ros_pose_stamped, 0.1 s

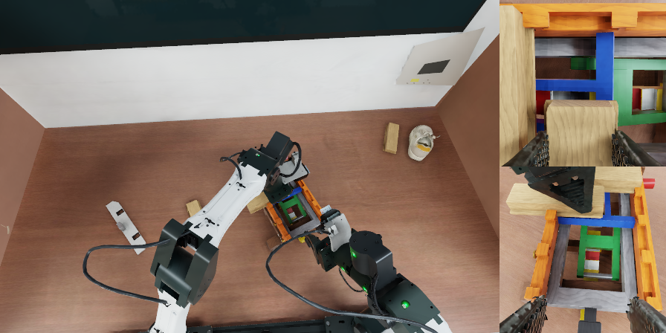R 231 -138 189, 73 36 -58, 44 -90 0, 50. L 374 -63 137, 15 -32 -94, -92 -39 -1, 38. Camera 57 43 865, 48 -3 -88, -7 -100 -1
right_pose: {position: {x: 0.2310, y: -0.1377, z: 0.1893}, orientation: {x: -0.865, y: -0.199, z: -0.449, w: 0.105}}
right_gripper: {position: 0.0503}
left_pose: {position: {x: 0.3743, y: -0.0631, z: 0.1371}, orientation: {x: 0.820, y: -0.543, z: 0.152, w: 0.095}}
left_gripper: {position: 0.0383}

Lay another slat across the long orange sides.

right_pose: {position: {x: 0.2309, y: -0.1374, z: 0.1891}, orientation: {x: -0.865, y: -0.199, z: -0.449, w: 0.105}}
right_gripper: {position: 0.0505}
left_pose: {position: {x: 0.3803, y: -0.0764, z: 0.1408}, orientation: {x: 0.822, y: -0.539, z: 0.159, w: 0.090}}
left_gripper: {position: 0.0000}
